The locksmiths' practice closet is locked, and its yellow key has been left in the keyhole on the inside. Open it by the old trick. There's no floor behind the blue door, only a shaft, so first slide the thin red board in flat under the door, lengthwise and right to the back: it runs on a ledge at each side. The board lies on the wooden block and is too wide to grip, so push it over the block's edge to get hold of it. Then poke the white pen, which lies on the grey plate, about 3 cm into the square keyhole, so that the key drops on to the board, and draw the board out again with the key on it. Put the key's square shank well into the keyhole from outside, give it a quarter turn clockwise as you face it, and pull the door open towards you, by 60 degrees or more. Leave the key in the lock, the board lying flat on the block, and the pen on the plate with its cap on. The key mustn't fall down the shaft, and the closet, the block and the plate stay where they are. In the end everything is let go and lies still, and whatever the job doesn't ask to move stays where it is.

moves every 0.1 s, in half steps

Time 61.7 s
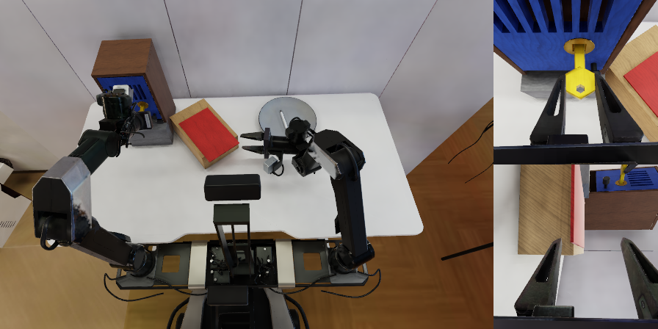C561 R493689376401508514493401508060 L414666388494558581600500507030

R514498490
R506500495
hold
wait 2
R493504493498500499492 L500500510
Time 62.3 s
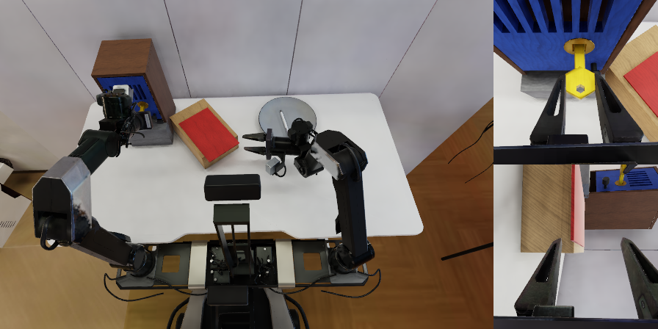C561 R495689375401508515493401508058 L414666388494558581600500507030

R485506487498500499492 L499500519
R476508483497500498484 L498502523
R470510476495498497488 L499504526
R469512475493498495483 L500504517497500510490
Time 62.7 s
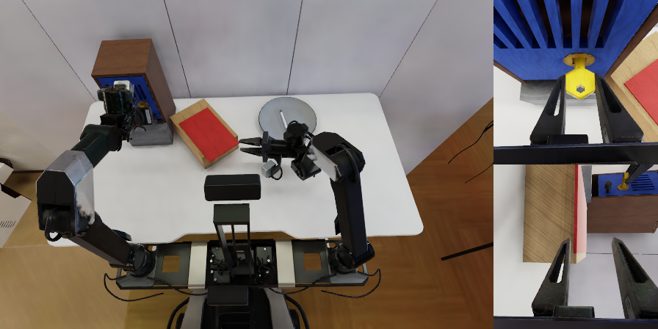C561 R492689373402509515492401509042 L414666392494558581600500507030

R469512475492498497488 L500504507498500520490
R469512475492498497483 L502502501498498540490
R469514475493500495488 L503502500497498559490
R469514475493500495483 L503502500497498567490
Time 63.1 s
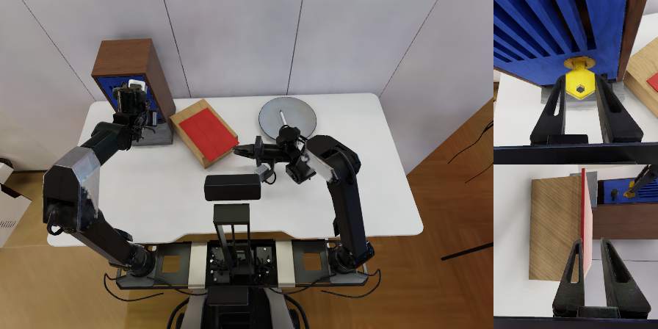C561 R486692369402512515490401512017 L414666393475554580594534506030

R470514474492498497489 L503504500497498569490
R472512478492498497486 L503502500497498569490
R475510480493498495491 L503504500497498569490
R485506487 L503504500497498569490
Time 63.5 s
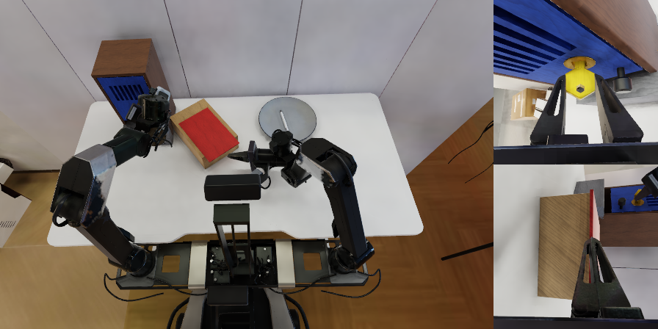C561 R481694365402515513487402516000 L415666393451537579565576504030

R490502493 L502504501499498568490
R486500510 L500506500500498566490
R479498519 L500504500500498566490
R471498531 L501506498499498563490
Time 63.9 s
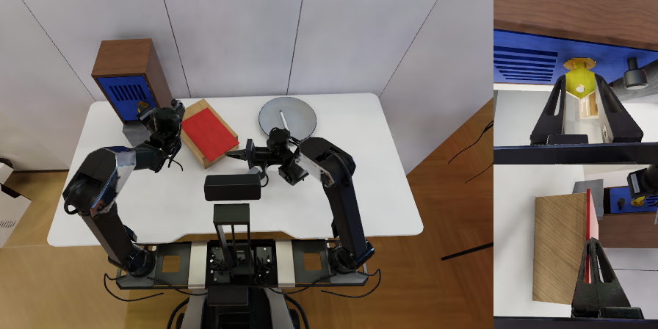C561 R479693367402515513487402515000 L415667393439511578519598501030

R467502536 L500508500500500562490
R468502531 L500508500501500547490
R470504528 L500508500501500537490
R487502508499500502514 L501508498503500517490
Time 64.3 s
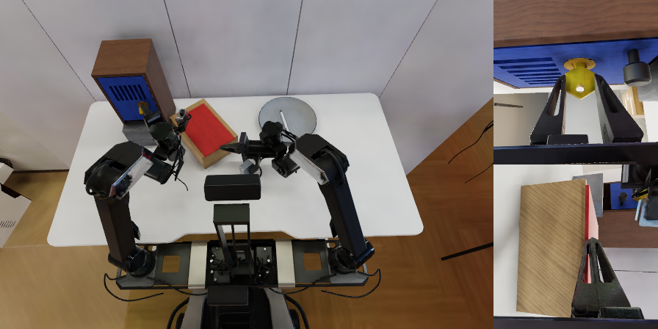C561 R474693373402515513487402515001 L415667393438493578489599500030

R503500490499502502505 L500506500
R520494468498500499516
R528486454498500499514
R525482461500500500520
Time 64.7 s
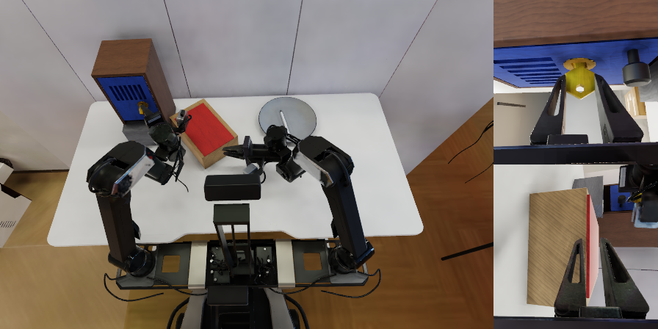C561 R478692369402515514487402516018 L415667393438492578488599501030

R518488471498500499511
R509496484498500499505
R500500493
hold
